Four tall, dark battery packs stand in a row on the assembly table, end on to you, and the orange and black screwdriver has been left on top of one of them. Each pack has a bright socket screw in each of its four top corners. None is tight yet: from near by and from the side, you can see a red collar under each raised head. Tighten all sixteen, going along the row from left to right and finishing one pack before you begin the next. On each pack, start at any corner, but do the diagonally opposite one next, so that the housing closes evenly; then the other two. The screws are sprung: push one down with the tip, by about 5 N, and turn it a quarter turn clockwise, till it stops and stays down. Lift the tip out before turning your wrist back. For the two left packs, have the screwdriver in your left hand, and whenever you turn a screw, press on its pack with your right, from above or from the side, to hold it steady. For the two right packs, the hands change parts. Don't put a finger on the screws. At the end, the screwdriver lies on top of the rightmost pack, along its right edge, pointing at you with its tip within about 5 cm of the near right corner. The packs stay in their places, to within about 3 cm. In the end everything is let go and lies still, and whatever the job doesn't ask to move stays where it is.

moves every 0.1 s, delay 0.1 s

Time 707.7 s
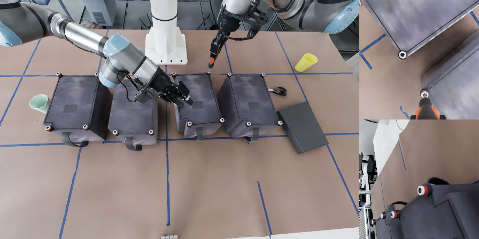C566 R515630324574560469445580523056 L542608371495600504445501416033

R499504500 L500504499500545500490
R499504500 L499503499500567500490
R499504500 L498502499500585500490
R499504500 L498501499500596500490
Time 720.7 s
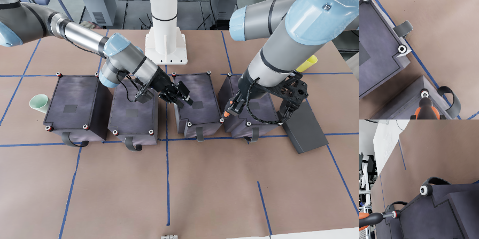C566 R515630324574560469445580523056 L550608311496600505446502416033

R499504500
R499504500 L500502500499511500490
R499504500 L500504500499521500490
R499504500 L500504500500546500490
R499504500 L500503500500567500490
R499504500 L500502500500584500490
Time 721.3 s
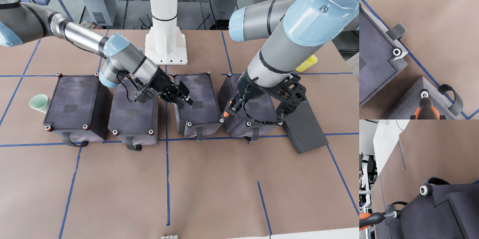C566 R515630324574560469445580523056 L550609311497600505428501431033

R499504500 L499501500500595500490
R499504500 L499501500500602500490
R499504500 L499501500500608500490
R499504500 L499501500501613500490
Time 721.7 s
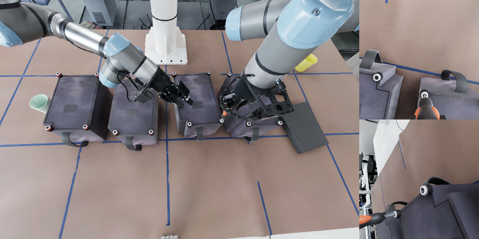C566 R515630324574560469445580523056 L550609310501600505400501492033

R499504500 L499501501501618500490
R499504500 L499501501501598500490
R499504500 L499501501501578499490
R499504500 L500501501500557499490
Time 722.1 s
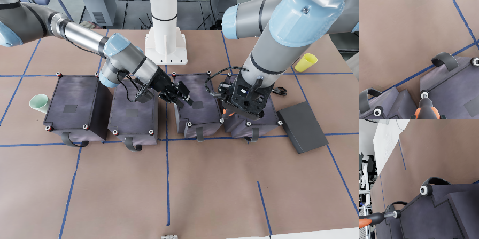C566 R515630324574560469445580523056 L550609310504600504415501552033

R499504500 L500501501500537499490
R499504500 L500501501500520500490
R499504500 L501501501500510500490
R499504500 L501501501500505500490
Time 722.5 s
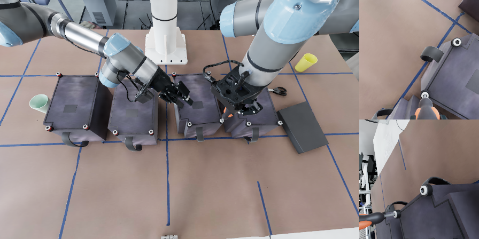C566 R515630324574560469445580523056 L550609310505600502441501581033

R499504500
R499504500
R499504500
R499504500
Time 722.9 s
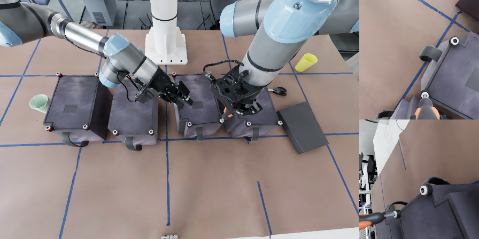C566 R515630324574560469445580523056 L550609310505600502442501582033

R499504500 L501500501
R499504500 L501499501
R499504500 L495491507501494500490
R499504500 L490482513501489500490
R499504500 L472479534501469500490
R499504500 L454478553500452500490
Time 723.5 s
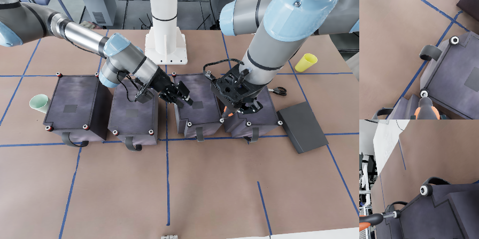C566 R515630324574560469445580523056 L549607312505600503437501578033

R499504500 L443483567500437500490
R499504500 L437488575500427500490
R499504500 L435492577500423500490
R499504500 L435494578500420500490
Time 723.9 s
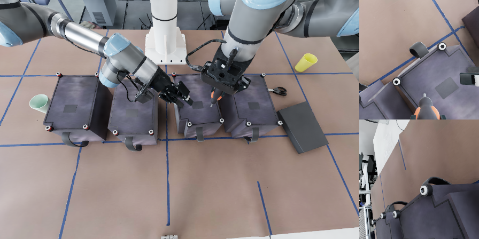C566 R515630324574560469445580523056 L535603327503600505407501537033

R499504500 L434496579500418500490
R499504500 L432497580500416500490
R499504500 L430498583500414501490
R499504500 L427499587500412501490
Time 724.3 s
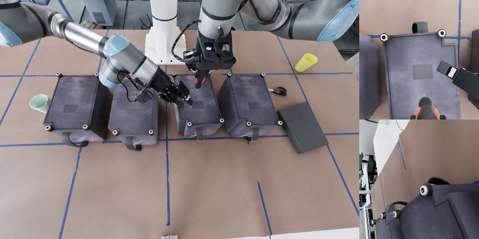C566 R515630324574560469445580523056 L522603343500600506402501480033

R499504500 L431505582500419501490
R499504500 L435509578500425501490
R499504500 L448510562500442501490
R499504500 L462509546500458501490
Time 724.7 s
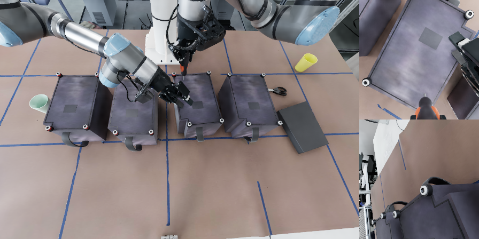C566 R515630324574560469445580523056 L508604359497600505428501431033

R499504500 L475506530500473501490
R499504500 L486503516500485501490
R499504500 L493500508500493501490
R499504500 L496499504500497501490
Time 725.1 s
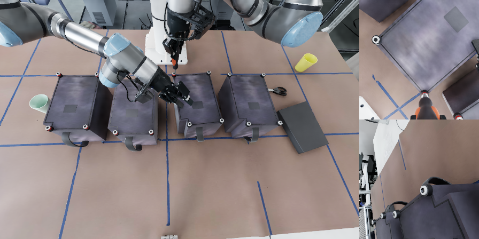C566 R515630324574560469445580523056 L502606366495600504445501417033

R499504500 L498499502
R499504500 L499499501
R499504500
R499504500
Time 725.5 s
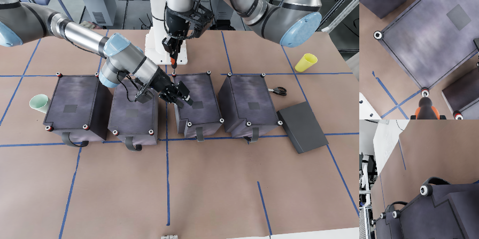C566 R515630324574560469445580523056 L501606367494600504446501416033

R499504500
R499504500
R499504500
R499504500 L500502499
R499504500 L500503499
R499504500 L500504499
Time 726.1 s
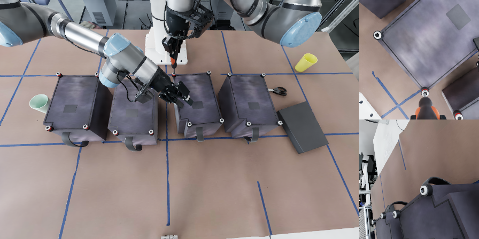C566 R515630324574560469445580523056 L501606367494600504445500416033

R499504500 L500505499
R499504500 L500506499
R499504500 L500506499
R499504500 L499505500
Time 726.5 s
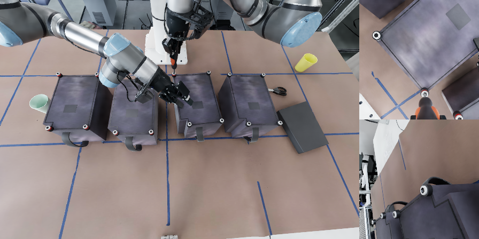C566 R515630324574560469445580523056 L502607367494600504445500416033

R499504500 L499504500
R499504500 L499503500
R499504500 L500502500
R499504500
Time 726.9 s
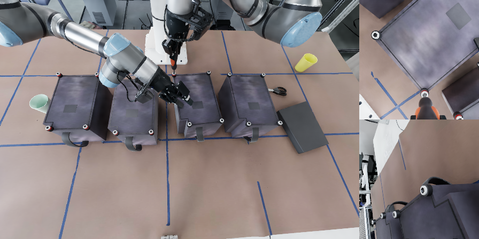C566 R515630324574560469445580523056 L501608367494600504446501416033

R499504500
R499504500
R499504500
R499504500
R499504500
R499504500 L500502500500510500490
R499504500 L499505500500520500490
R499504500 L499505500500545500490
R499504500 L499504500500567500490
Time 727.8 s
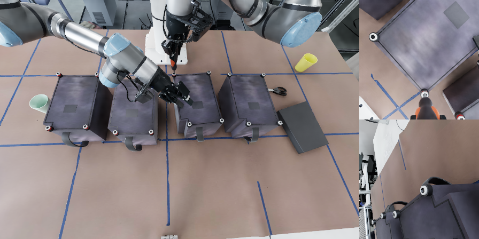C566 R515630324574560469445580523056 L502608367495600505437501422033

R499504500 L499501500500585500490
R499504500 L499501500500596499490
R499504500 L500501500500602499490
R499504500 L500501500500608499490
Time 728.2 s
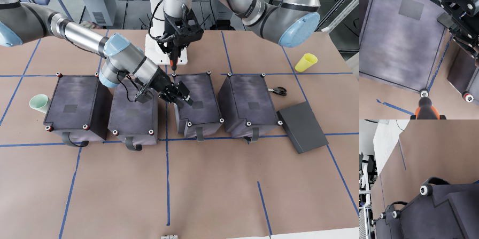C566 R515630324574560469445580523056 L501609367499600506403500475033

R499504500 L500501500500614499490
R499504500 L500501500501619499490
R499504500 L500501500501599499490
R499504500 L500501501501579499490
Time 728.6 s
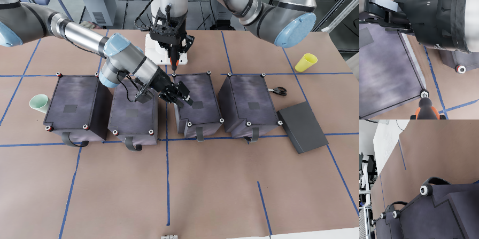C566 R515630324574560469445580523056 L501609366503600505410501543033

R499504500 L501501501501558499490
R499504500 L501501501501538499490
R499504500 L501501500500521499490
R499504500 L501501500500511500490
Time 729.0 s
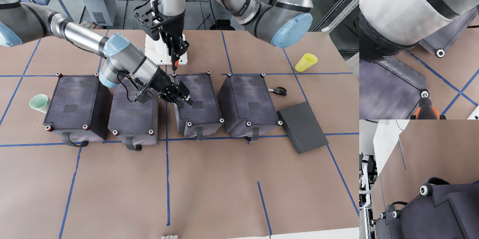C566 R515630324574560469445580523056 L501609366506600503439501579033

R499504500 L501501500500505500490
R499504500
R499504500
R499504500
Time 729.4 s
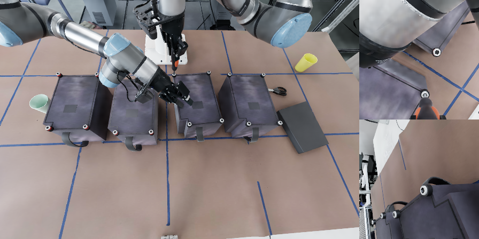C566 R515630324574560469445580523056 L501609366506600503442501582033

R499503500 L501500501
R499503500
R499495500 L501491501
R499488500 L501482500
R499471502504497507500 L513474485490488505490
R499455503508495512500 L524468469479476512490
R501447505515492518500 L536476454470464520490
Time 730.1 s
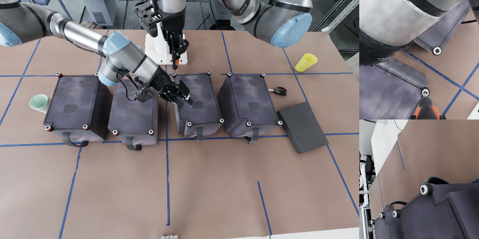C566 R514627324572563471442578524056 L503605365504600500439503579033

R502444508521491523500 L545486444465455527490
R502446510528490526500 L547495442466453533490
R501448512534491527500 L546500443468452538490
R503448515542493526500 L542501450473457538490
